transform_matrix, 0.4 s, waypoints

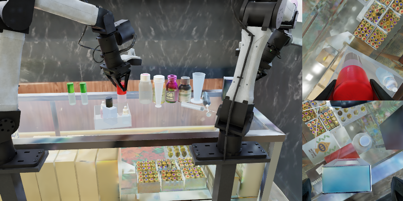R 281 -477 135, 19 38 -90, 89 -47 -1, 81. L 270 2 119, 16 -21 -96, -79 -61 1, 34. Camera -561 -50 409, 92 -6 -39, -7 -100 0
right matrix: 0.424 0.885 0.192 0.281 0.798 -0.465 0.383 -0.477 0.428 -0.009 -0.904 0.135; gripper: 0.081
left matrix: 0.588 -0.794 0.155 0.270 -0.765 -0.608 -0.213 0.002 0.263 0.006 -0.965 0.119; gripper: 0.034

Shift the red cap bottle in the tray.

right matrix: 0.424 0.885 0.191 0.280 0.798 -0.465 0.384 -0.477 0.429 -0.010 -0.903 0.135; gripper: 0.082
left matrix: 0.587 -0.794 0.158 0.271 -0.764 -0.608 -0.216 0.001 0.267 0.006 -0.964 0.120; gripper: 0.030
